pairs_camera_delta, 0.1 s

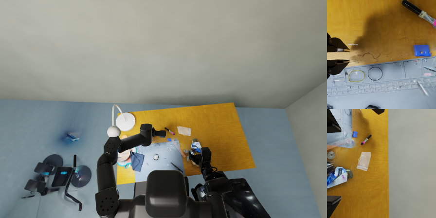R 236 281 1156, -10 -42 90, 99 -9 7, 107. L -111 252 1384, -1 46 89, -2 89 -46, 14. Camera 1391, 2 -45 -89

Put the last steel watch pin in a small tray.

L: position x=+7 y=-19 z=+21 rotation rx=+0.4 ry=+0.8 rz=+3.4 grip=+2
